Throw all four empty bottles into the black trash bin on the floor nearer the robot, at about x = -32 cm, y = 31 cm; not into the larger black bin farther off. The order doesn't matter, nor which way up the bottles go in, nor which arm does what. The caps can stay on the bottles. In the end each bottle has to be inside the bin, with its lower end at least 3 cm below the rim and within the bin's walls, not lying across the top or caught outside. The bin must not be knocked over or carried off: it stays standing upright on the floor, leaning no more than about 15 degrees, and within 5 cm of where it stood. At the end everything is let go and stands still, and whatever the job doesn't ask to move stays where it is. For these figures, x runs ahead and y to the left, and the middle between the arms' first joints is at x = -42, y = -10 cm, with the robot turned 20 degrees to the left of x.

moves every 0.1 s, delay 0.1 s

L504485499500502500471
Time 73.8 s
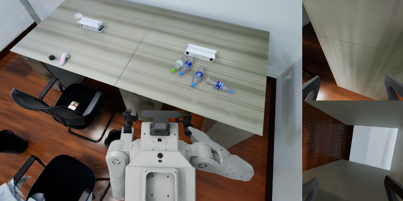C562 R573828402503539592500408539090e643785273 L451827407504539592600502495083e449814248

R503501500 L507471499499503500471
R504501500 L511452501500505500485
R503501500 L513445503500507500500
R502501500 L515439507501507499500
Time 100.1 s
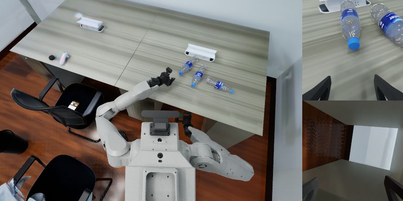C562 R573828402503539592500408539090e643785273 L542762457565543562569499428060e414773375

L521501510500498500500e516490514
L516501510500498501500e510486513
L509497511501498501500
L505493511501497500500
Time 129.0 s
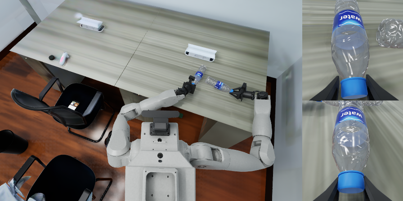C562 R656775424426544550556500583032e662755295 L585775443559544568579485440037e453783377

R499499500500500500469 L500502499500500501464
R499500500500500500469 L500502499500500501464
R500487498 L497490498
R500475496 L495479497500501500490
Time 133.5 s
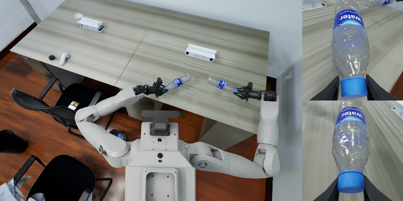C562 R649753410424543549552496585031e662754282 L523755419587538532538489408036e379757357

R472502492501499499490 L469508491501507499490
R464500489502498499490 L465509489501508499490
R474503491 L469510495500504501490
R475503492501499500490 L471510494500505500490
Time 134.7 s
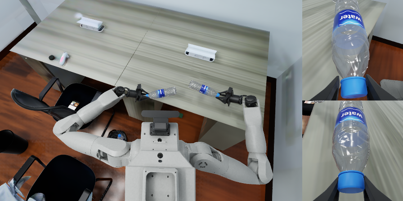C562 R613754402423543547548489587031e656765273 L488762406594534500502494400036e358743332

R469503491 L478512487504509504490
R464503489501498499490 L476514484504510504490e494497485
R474501491 L482509491503506503490
R475501492501498499490 L483512491503505504490
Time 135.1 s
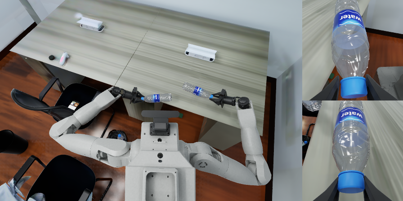C562 R601754399422543546546487588031e655767272 L481766400592538490490500401036e356741327

R470502492 L482514487505507505490
R463503489501498500490e494511499 L479513485506508506490
R474501491e495510500 L484510490504505505490
R476499494502499500490 L485511489502506505490
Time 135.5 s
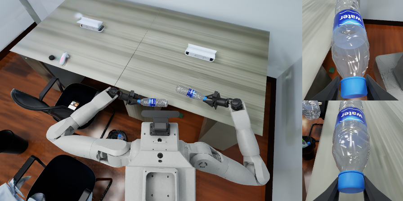C562 R590755396422542545544486589031e653769272 L474770396588546485480507402036e354739323

R471499493502499499490 L483513486502508506490
R463502489502498499490 L480516485503509508490
R474500491 L484511490502506506490
R476500492501499499490 L485511493502505506490
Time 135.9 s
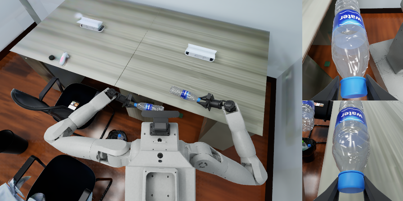C562 R578756393421542545542484589031e652771272 L467775391581554478469508405036e353737321

R471501492501499499490 L483513492502506508490
R463502489502497499490 L479516491503507510490
R474500491501497500490 L485510494502505506490
R476499493501498499490 L486510494502504506490
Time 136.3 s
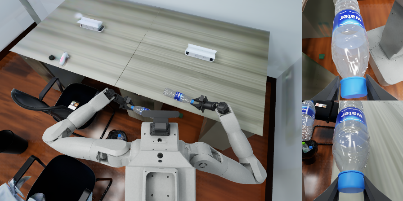C562 R567756390421542545541482589031e652772275 L460780388573563473460508409036e352736319

R471501493502499499490 L484514492503505508490
R463502489502498499490e499505512 L481517491504507511490
R474499491e498505509 L487510494502504507490
R476497494502499500490 L488510494503504506490
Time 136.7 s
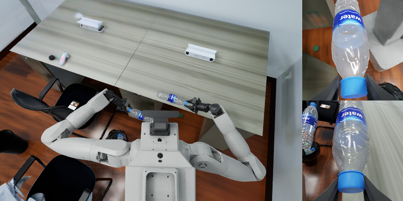C562 R555757387420542543538481590031e652773278 L454785386563572472452507412036e352734317

R471499493502499499490 L484515491504505508490
R465503489501497499490 L479520488504506511490
R475497492503497499490 L486513490502503507490
R477497495503499499490 L485514490502503507490
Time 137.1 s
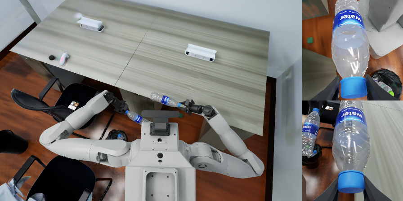C562 R543758385419541542536478591031e652774284 L448791383553581473446507416036e351733314

R471500493502499499490 L480519487503504509490
R464500489502497499490 L476523485504505511490
R477495494503499500490 L484515488501503507490
R479496497503500500490e499499519 L483516489501503508490
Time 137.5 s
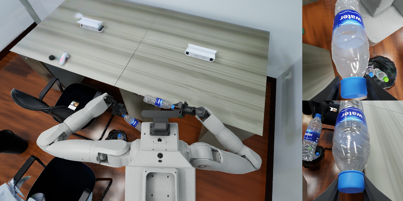C562 R532759382420542542535476590031e652775293 L440798379540588475440504420036e350730310

R475500494502499499490e497501522 L478522488502505511490
R474500492502498499490 L476524486502505513490
R486494498503499500490 L477524486501504512490
R495495500e502495507 L477526488502504512490
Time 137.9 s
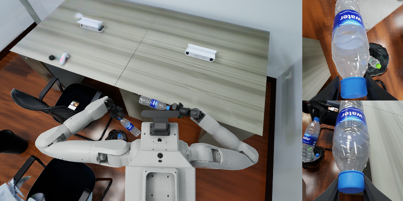C562 R524759380419541542534474591031e651775298 L432805375525594477435499424036e349730308

Re508488503 L476528487502503512490
L476528488502501512490
L476528490503501511490
L476529491503501511490
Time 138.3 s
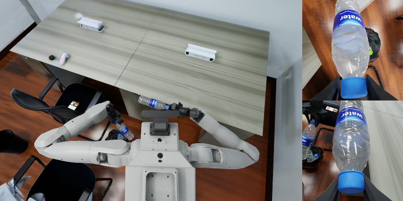C562 R524759381420542542533473590031e652774300 L420818372505598482433490426036e349729305

Re507489502 L483521491502500508490
Re508486502 L484521494502500508490
L479525496503500509490
L476530495503501511490
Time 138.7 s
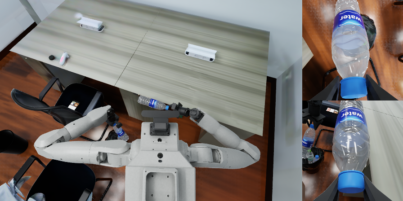C562 R524760381420542542533474591031e653772300 L412826370492599488434486427036e349730304

L482524493501500508490
Re506489502 L486524495502500507490
Re507487503 L486529496504500507490
L484535493504501509490
